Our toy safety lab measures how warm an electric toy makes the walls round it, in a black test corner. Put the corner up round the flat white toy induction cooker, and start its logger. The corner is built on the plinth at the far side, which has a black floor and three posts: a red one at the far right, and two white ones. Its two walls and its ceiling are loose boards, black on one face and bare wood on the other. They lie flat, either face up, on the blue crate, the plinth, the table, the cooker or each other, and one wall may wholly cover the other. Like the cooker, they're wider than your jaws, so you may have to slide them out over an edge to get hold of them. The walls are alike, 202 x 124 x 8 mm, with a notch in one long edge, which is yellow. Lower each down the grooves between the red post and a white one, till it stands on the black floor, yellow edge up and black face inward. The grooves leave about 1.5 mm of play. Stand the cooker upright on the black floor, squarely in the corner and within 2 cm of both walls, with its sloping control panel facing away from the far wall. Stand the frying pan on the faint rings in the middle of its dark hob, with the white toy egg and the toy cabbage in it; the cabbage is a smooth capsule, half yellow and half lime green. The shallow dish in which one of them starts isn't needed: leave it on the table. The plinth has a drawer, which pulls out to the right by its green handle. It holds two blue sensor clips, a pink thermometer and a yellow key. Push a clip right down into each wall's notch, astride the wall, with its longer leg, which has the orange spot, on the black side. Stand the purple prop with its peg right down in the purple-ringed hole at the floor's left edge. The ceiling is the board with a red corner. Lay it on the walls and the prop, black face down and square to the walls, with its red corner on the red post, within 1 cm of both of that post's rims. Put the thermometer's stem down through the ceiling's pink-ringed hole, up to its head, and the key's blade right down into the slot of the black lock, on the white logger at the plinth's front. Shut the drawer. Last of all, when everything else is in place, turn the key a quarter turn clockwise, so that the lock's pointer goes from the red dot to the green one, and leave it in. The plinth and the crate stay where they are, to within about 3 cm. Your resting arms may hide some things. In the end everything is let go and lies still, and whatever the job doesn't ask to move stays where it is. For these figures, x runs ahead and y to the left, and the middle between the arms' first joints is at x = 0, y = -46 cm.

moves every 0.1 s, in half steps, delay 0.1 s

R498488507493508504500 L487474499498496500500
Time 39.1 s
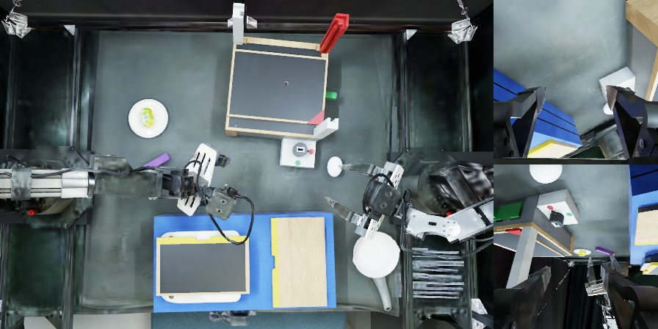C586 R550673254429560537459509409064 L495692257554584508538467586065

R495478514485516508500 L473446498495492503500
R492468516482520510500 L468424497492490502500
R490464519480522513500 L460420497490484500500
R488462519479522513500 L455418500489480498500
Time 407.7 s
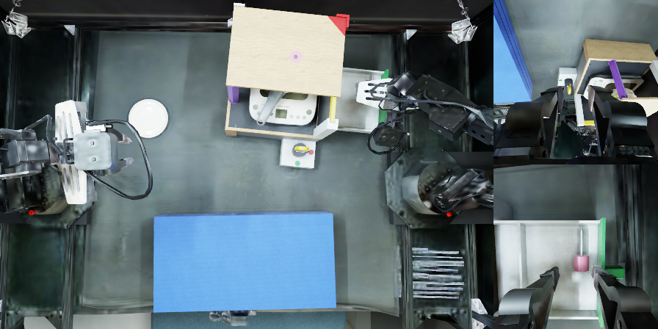C586 R584698309502597525600500490041 L455646266554583514491490599025

L489492470491500506500
L492494475493500506500
L493496479493500506500
L493496481493500506500
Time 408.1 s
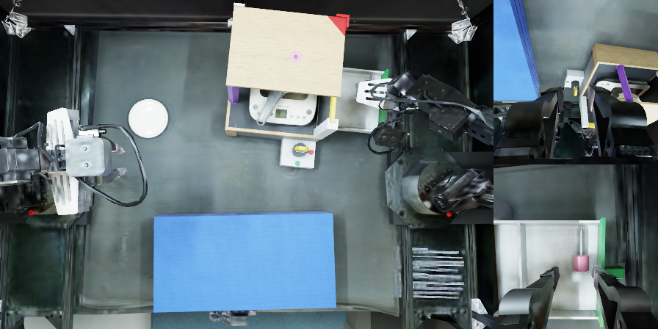C586 R584698309502597525600500490041 L453644262552585510489496599025

L493498481493500506500
L495498479495500505500
L496498482
L497500488
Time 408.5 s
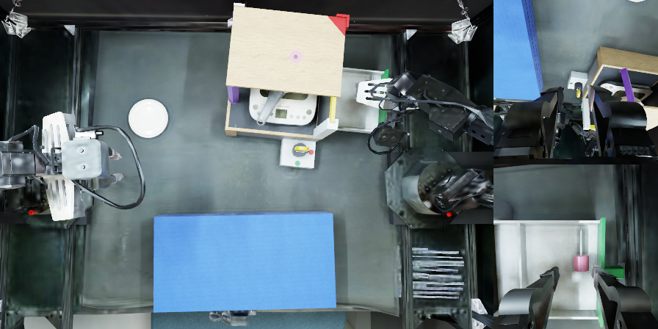C586 R584698309502597525600500490041 L452643259551586507488499599025

L499502496
L500504498
L500504498
L500506498
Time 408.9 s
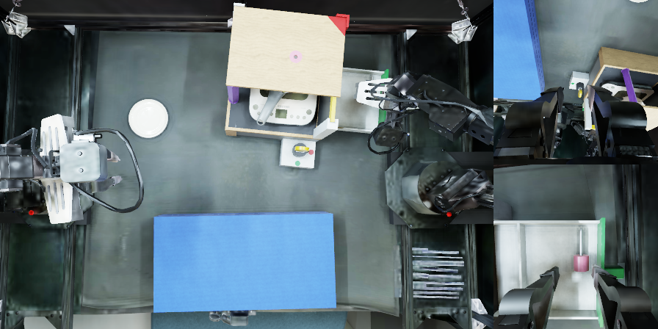C586 R584698309502597525599500490041 L451642258551586507488499599025

L500504498
hold
hold
hold
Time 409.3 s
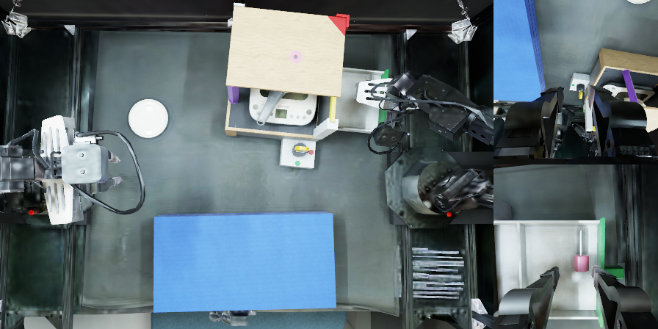C586 R584698309502597525599500490041 L451642258550586507489499599025

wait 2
R500514500
R500528498
R500538500
R500540500
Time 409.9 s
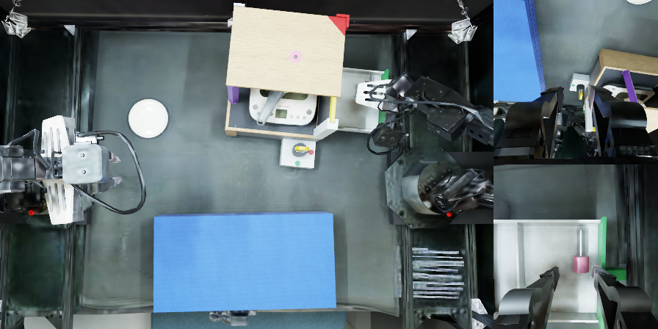C586 R584701309502597525600500490041 L451643258550586507489499599025

R500534500
R500528500
R500518498
R501512498
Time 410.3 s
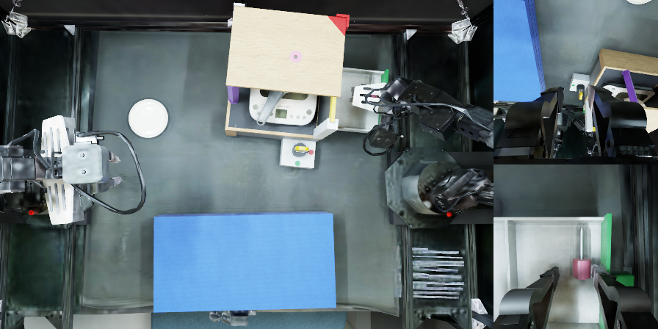C586 R584706309502597526600501490041 L451643258550586507489499599025

R500508498
R501506498
R500504498
R501504498
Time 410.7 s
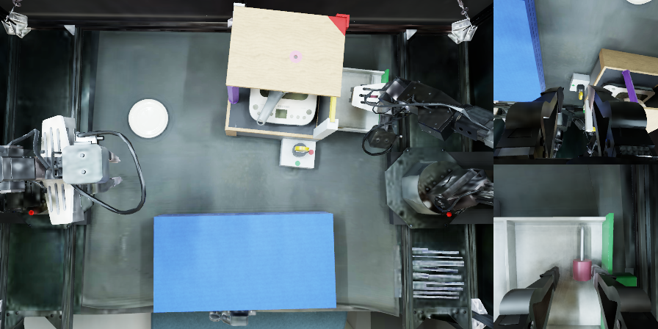C586 R584706309502597526600501490041 L451643258550586507489499599025

R501504498498502499460
R501504498498502500460
R500502500500500500473
R500500500500500500477
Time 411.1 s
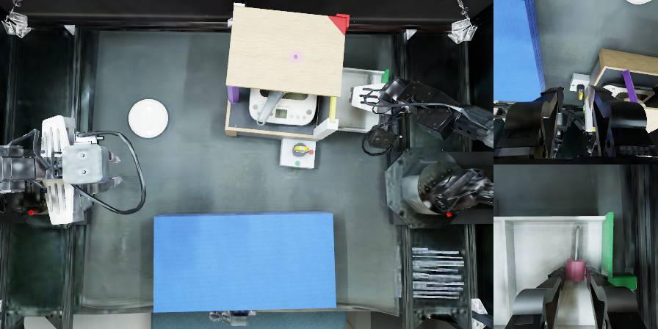C586 R584707309502597525599500490024 L451643258550586507489499599025

R500502498500500500477
R500502498498500500477
R500484500
R500466500
R499450502
R496440507
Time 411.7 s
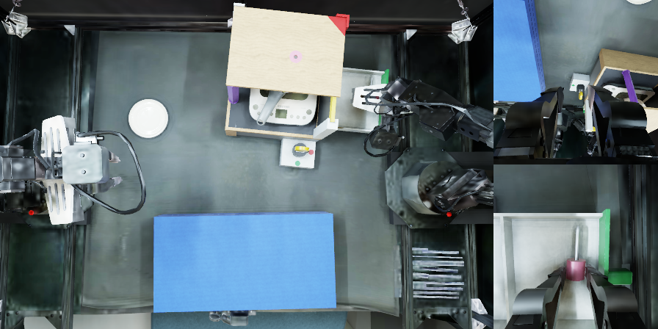C586 R585705308503597523599499490024 L451643258550586507489499599025

R494454510
R494472510
R494484510
R493486512
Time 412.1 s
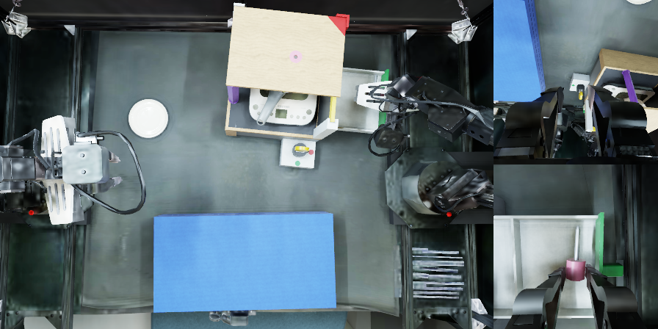C586 R585700308503597523599499490024 L451643258550586507489499599025

R495488512
R493488512
R496490507
R497494505
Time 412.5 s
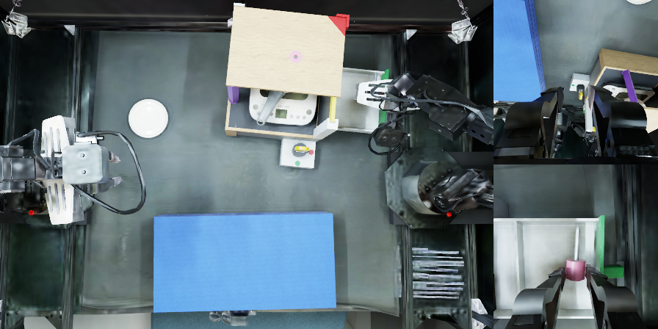C586 R585699309502597524599500490024 L451643258550586507489499599025

hold
hold
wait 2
R490456500493508506490
R480412503482518510490
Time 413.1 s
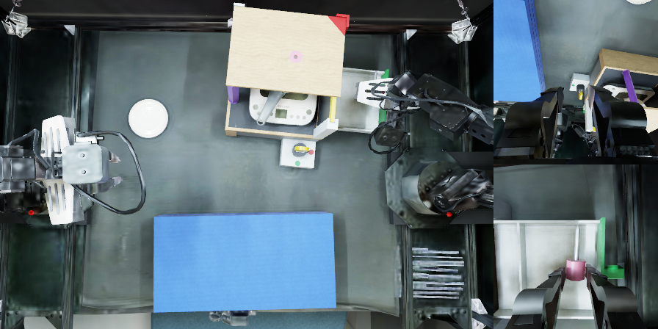C586 R584697309502597524599501490024 L451643258550586507489499599025

R472398503473524517490
R468404504470528522490
R462416503469528524490
R462424503469528524490
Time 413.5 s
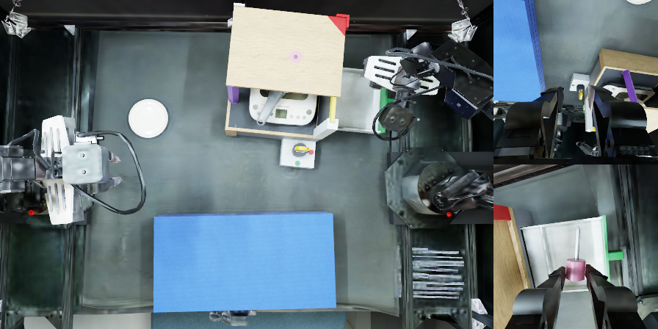C586 R579681310494599510597508475024 L451643258550586507489499599025

R459430502467526524490
R458434504467528526490
R457438502467528526490
R456438504467528526490
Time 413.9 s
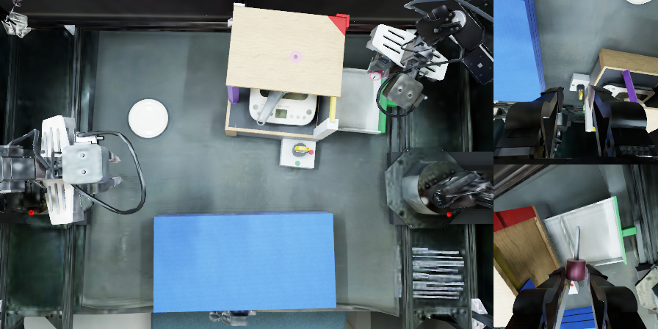C586 R572668311480598494589516458024 L451643258550586507489499599025

R453440503468526528490
R453440503468526528490
R451440503468526528490
R450442504468524530490
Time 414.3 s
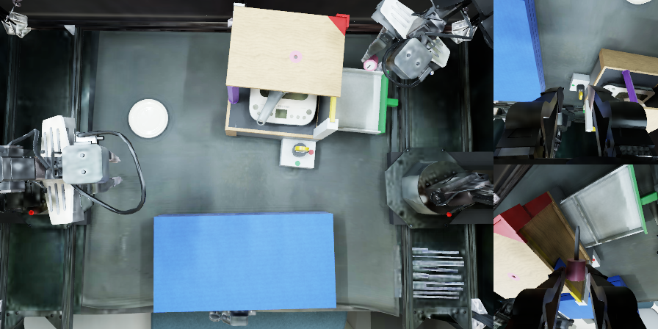C586 R565657311462591481579520441024 L451643258550586507489499599025

R448444504468524530490
R446446505468524530490
R443446503466522531490
R441448504467520533490
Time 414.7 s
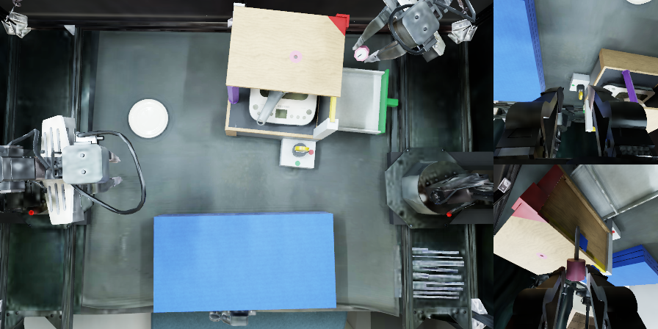C586 R556648312444578472566520427024 L451643258550586507489499599025

R439450504467520533490
R437452505467520533490
R432458506465518533490
R429462505465518533490
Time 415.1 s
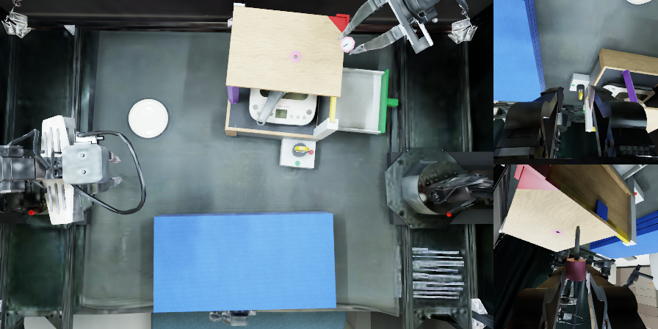C586 R546640313428560465553516417024 L451643258550586507489499599025

R425472506465516533490
R426484501466512531490
R443496493472506521490
R459510491479502515490
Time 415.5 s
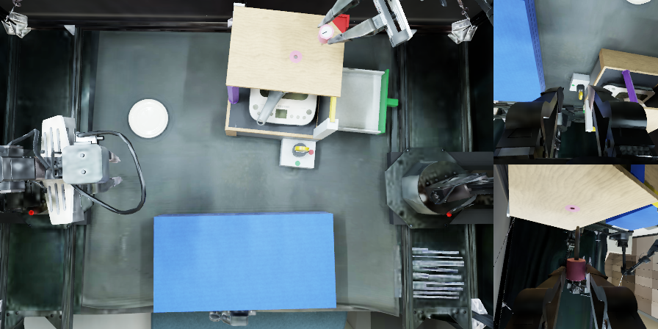C586 R535636316416540463543509410024 L451643258550586507489499599025

R469520491484502510490
R473524492486500510490
R477522491488500509490
R479516491489500507490
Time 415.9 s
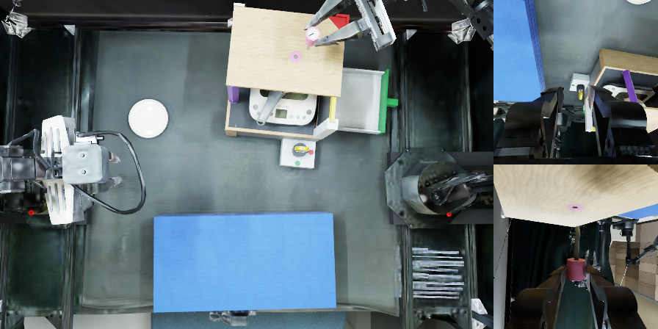C586 R531639316413532462542504409024 L451643258550586507489499599025

R481516490491500506490
R483514490491500506490
R483514490491500506490
R483512490491500506490
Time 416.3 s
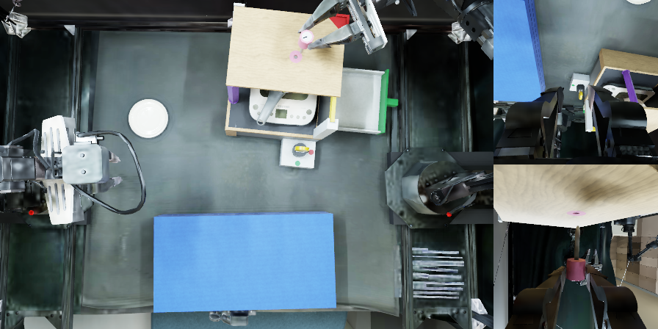C586 R529641316412528461541503409024 L451643258550586507489499599025

R487510491493500504490
R491506490
R494502491
R494500491
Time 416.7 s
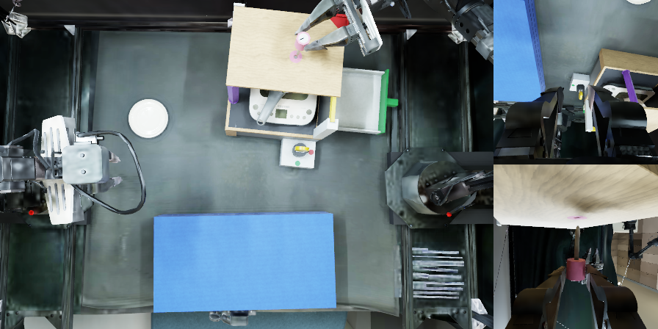C586 R528643316411525461541501409024 L451643258550586507489499599025

R494498491
R494498491
R494500491
R497500495
hold
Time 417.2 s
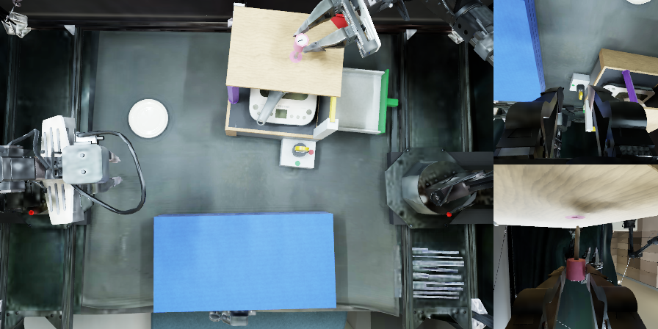C586 R527643315411524460541500409024 L451643258550586507489499599025

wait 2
R504500501
R507502502
R507500504
R505500505
R505500505
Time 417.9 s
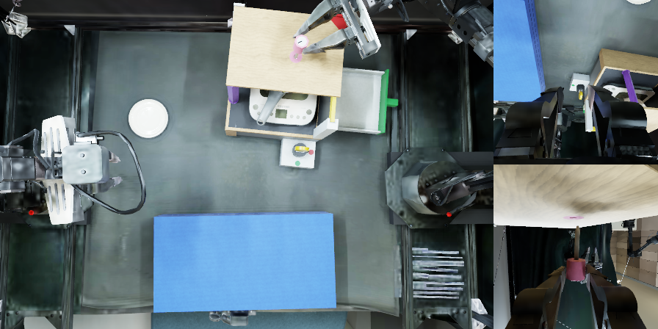C586 R527643314412524460541500409024 L451643258550586507489499599025

R503500503
R505504505
R505508505
R503512503
R503514505
R503514505
R503514505
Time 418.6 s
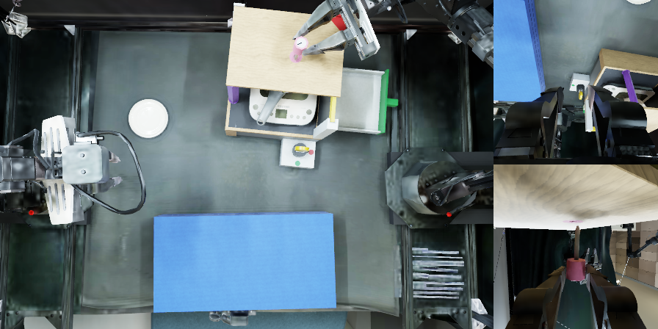C586 R527644314412524460542500409024 L451643258550586507489499599025

R503516505
R503516505
R503520505
R503524503
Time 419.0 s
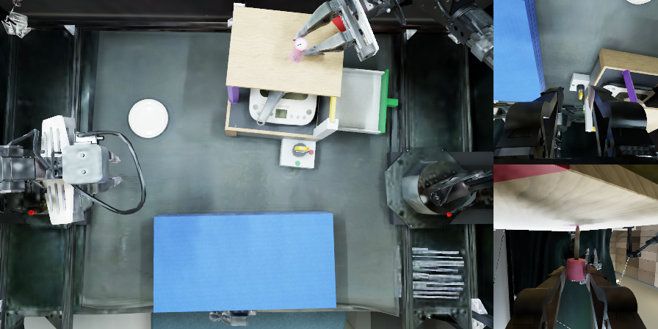C586 R527645314412523460542501409024 L451643258550586507489499599025

R503524505
R503522505
R503522505
R505522505
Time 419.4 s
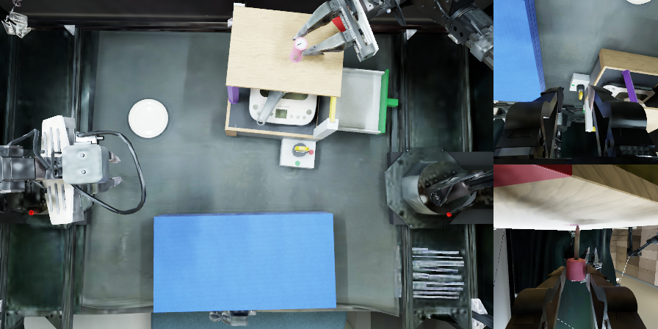C586 R527645314411522460541501409024 L451643258550586507489499599025

R503522505
R503522505
R503522505
R505522505
R505522505
R505522505
R503522503
R503518503
R503518503
R503518503
R505518503
R505518503
R503520503
R503520503
R503520503
R505518503
R505518503
R503510503501500498490
R502500500
R500492500500500500490
R500484498
R503486505
R507488511501500498490
R510488516
R508488515
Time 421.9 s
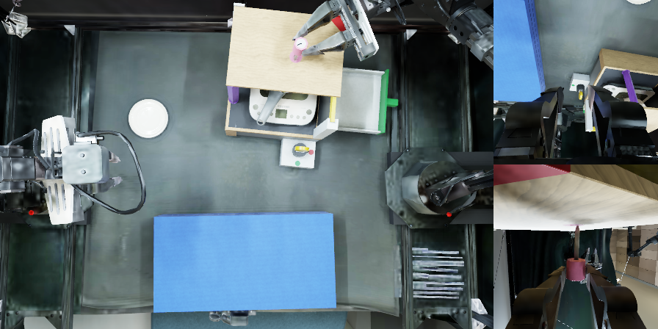C586 R527645315412523459542500409024 L451643258550586507489499599025

R505488513
R504488507
R501488506
R501488506
R502488508
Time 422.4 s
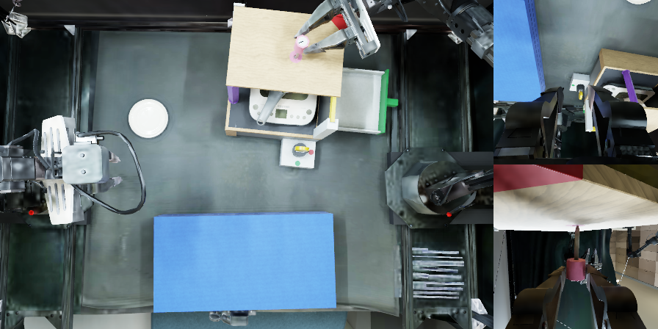C586 R528645315412524459542500409024 L451643258550586507489499599025

R503490505
R503492503
hold
hold
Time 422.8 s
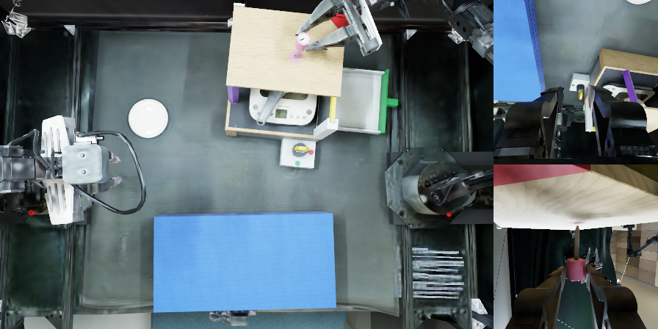C586 R528644316411523460541500409024 L451643258550586507489499599025

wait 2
R500502500
R500508500
R500512500
R500516500
R500520500
R502522500
R502524500
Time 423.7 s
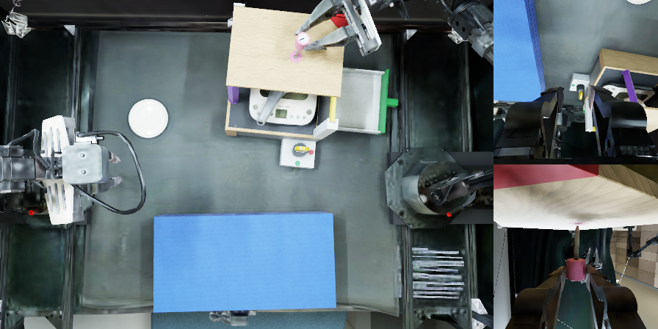C586 R528645317411523460542502409024 L451643258550586507489499599025

R502524500
R502526500
R502528500
R502524500
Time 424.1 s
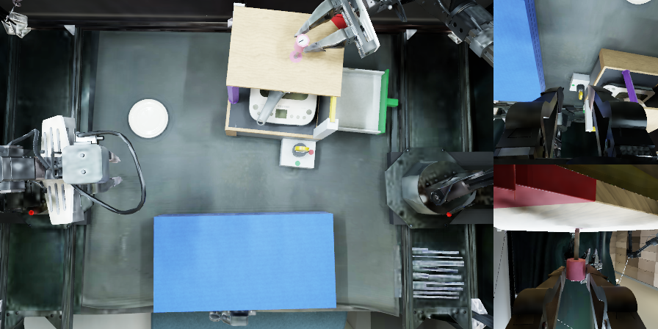C586 R528646316411523460542502409024 L451643258550586507489499599025

R502520500
R502520500
R502520501
R502518501
R502516501
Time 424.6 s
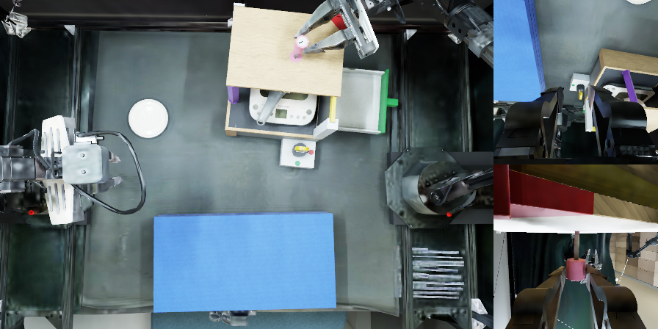C586 R528647316411522459542501409024 L451643258550586507489499599025

R502512501
R502508501
R502506501
R502504501
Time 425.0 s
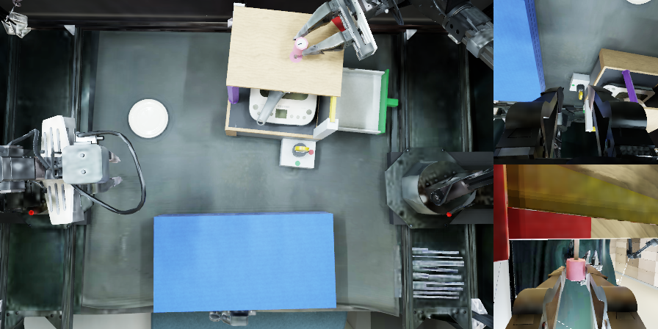C586 R528649316411523460542501409024 L451643258550586507489499599025

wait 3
R500512500
R500522500
R500520502
R500520502
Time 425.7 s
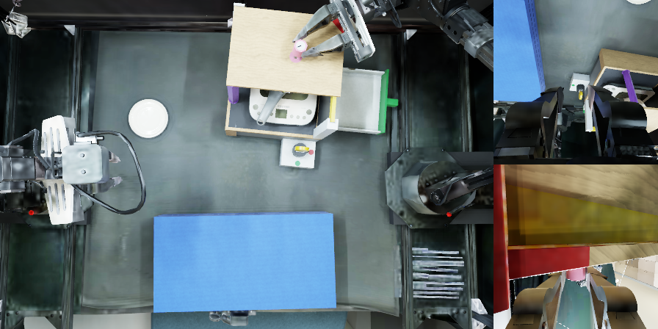C586 R528651316412523459542501409024 L451643258550586507489499599025

R500518502
R500520500
R500514502
R500514502
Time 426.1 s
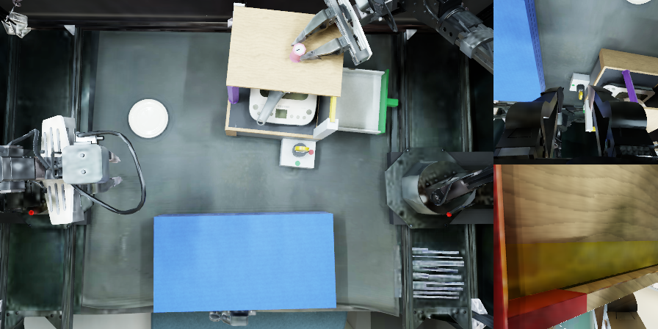C586 R528655316412523459542501409024 L451643258550586507489499599025

R500512502
R501512504
R501512504
R501510504
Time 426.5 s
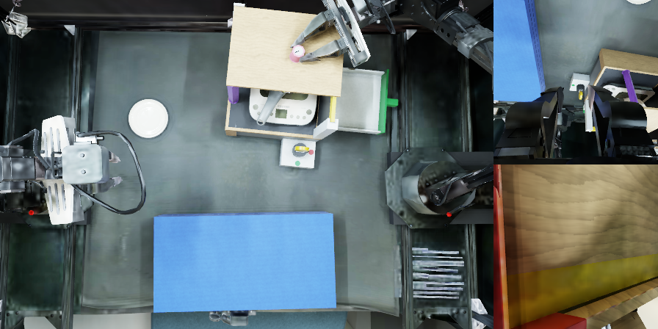C586 R528656316412523459542501409024 L451643258550586507489499599025

R501510504
R500510502
R500510502
R500510502
R500510502
R501508504
R500508502
R500510502
R500510502
R500510502
R500508502
R500508502
R500508502498502499517
R500508502498502499517
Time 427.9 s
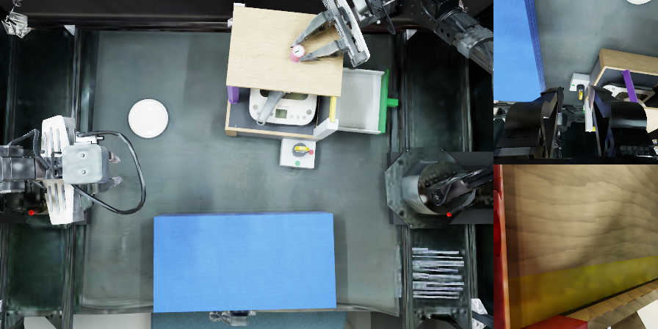C586 R528656316411522459542502409024 L451643258550586507489499599025

R500508502498500499515
R497500497
R497500495
R497500495
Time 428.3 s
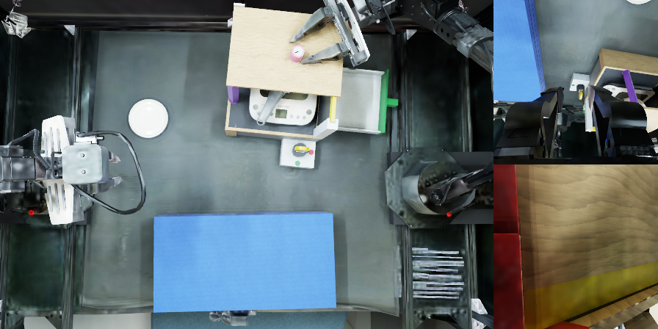C586 R528657317411522461540500408039 L451643258550586507489499599025

R497500495
R515476503
R533450511
R561432504499508496500
R577416494499518494500
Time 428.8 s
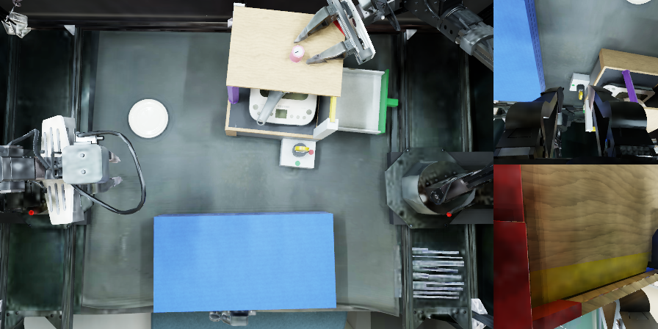C586 R530657317412524458542498409040 L451643258550586507489499599025

R582444480498522490500
R580480475495522489500
R576504476493522487500
R575516478492522485460
